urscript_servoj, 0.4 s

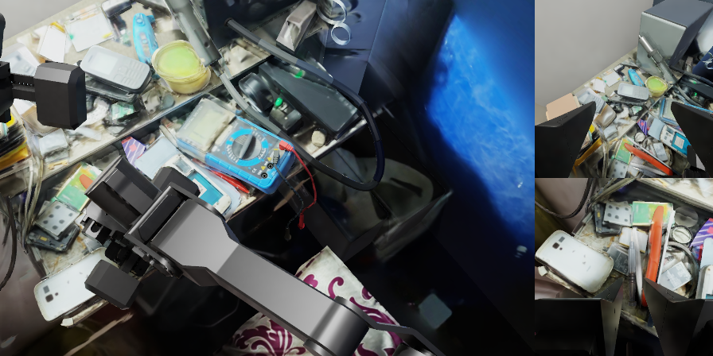R joints 64 134 111 -35 -6 -7, 239 219 52, 14 52 -84, 96 -29 -2, 23. L joints 1 70 74 -44 -1 1, 353 317 279, 77 3 -63, 2 -100 -2, 86. Camera 61 -9 785, 38 7 -92, 18 -98 0
servoj([1.1149, 2.3399, 1.9384, -0.6041, -0.1028, -0.1221]) # right
rq_move(188) # right
servoj([0.0123, 1.2166, 1.2981, -0.7685, -0.0176, 0.0118]) # left
rq_move(0) # left

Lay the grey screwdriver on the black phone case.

servoj([1.1199, 2.3695, 1.9331, -0.5664, -0.0888, -0.1167]) # right
rq_move(190) # right
